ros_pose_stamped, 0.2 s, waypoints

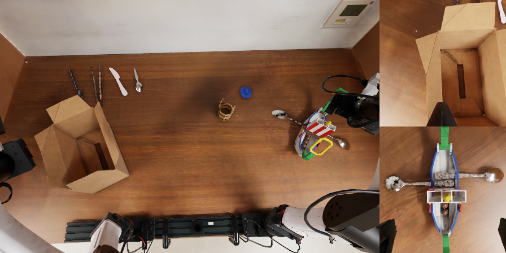R 308 -450 232, 28 -24 -93, -57 -82 4, 90. L 200 418 325, 53 22 -82, 39 -92 0, 0. Camera 67 31 793, 36 -2 -93, -3 -100 0
right_pose: {position: {x: 0.3082, y: -0.4496, z: 0.2319}, orientation: {x: 0.939, y: -0.287, z: 0.172, w: 0.074}}
right_gripper: {position: 0.0897}
left_pose: {position: {x: 0.2002, y: 0.4182, z: 0.3251}, orientation: {x: -0.935, y: -0.189, z: -0.294, w: 0.059}}
left_gripper: {position: 0.0000}

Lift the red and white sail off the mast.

right_pose: {position: {x: 0.3072, y: -0.4550, z: 0.2281}, orientation: {x: 0.939, y: -0.292, z: 0.175, w: 0.051}}
right_gripper: {position: 0.0899}
left_pose: {position: {x: 0.2002, y: 0.4180, z: 0.3251}, orientation: {x: -0.935, y: -0.189, z: -0.294, w: 0.058}}
